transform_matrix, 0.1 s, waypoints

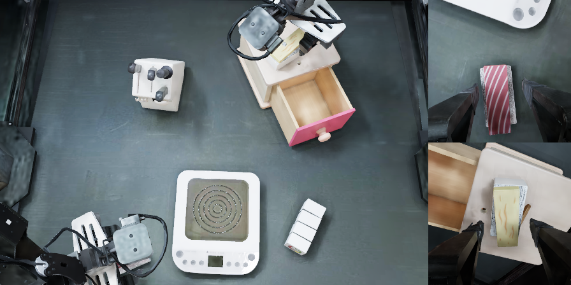R 208 -116 154, 0 1 -100, 74 67 1, 46. L -156 159 41, 17 -41 -90, -93 -37 0, 46. Camera -209 11 777, 34 1 -94, 1 -100 -1
right matrix: -0.671 0.741 0.001 0.208 0.741 0.671 0.011 -0.116 0.007 0.008 -1.000 0.154; gripper: 0.046
left matrix: 0.331 -0.929 0.167 -0.156 -0.833 -0.371 -0.411 0.159 0.444 -0.004 -0.896 0.041; gripper: 0.046

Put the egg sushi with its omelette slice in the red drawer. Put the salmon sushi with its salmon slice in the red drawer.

right matrix: -0.672 0.741 -0.001 0.208 0.741 0.672 0.007 -0.116 0.006 0.004 -1.000 0.150; gripper: 0.047
left matrix: 0.342 -0.926 0.162 -0.154 -0.837 -0.379 -0.396 0.159 0.428 0.000 -0.904 0.040; gripper: 0.047
